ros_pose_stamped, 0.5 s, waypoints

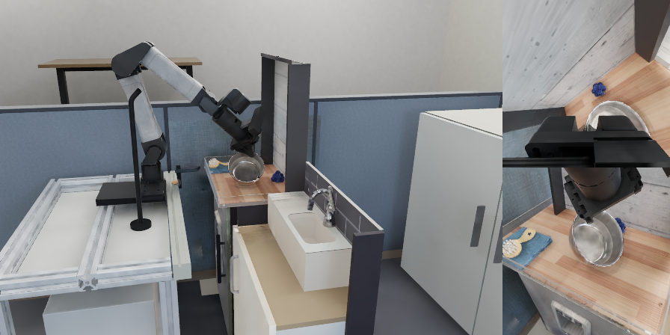R 324 29 91, 71 16 -68, -39 -72 -57, 6. Camera 60 -1279 486, 19 93 -32, 98 -20 0
pose: {position: {x: 0.3238, y: 0.0286, z: 0.0907}, orientation: {x: -0.864, y: 0.308, z: -0.337, w: 0.212}}
gripper: {position: 0.0058}

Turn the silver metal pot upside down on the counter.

pose: {position: {x: 0.3279, y: 0.0515, z: 0.1201}, orientation: {x: -0.777, y: 0.371, z: -0.283, w: 0.422}}
gripper: {position: 0.0000}
